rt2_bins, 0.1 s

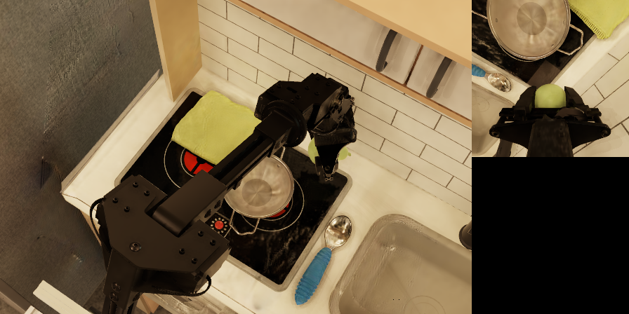R 396 -37 71, 14 -9 -99, 77 64 5, 39. Camera 24 -158 838, 36 25 -90, 57 -82 0

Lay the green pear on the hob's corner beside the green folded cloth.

0 123 134 130 128 128 127 98
